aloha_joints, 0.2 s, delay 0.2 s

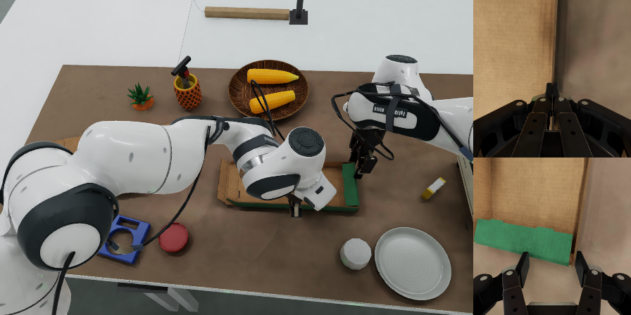R joints 0 24 12 -107 5 115 -84, 530 -225 35, -34 11 -93, 94 12 -32, 58. L joints -4 25 -49 -118 28 134 20, 406 -46 37, 6 0 -100, -100 -6 -6, 3. Camera -4 16 949, 52 10 -85, 10 -99 -6
[-0.068, 0.435, -0.854, -2.062, 0.489, 2.339, 0.342, 0.04, -0.004, 0.414, 0.209, -1.865, 0.085, 1.999, -1.466, 0.67]

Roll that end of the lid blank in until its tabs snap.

[-0.069, 0.456, -0.838, -2.074, 0.499, 2.362, 0.331, 0.00, 0.105, 0.351, 0.171, -1.965, -0.033, 2.167, -1.163, 0.74]
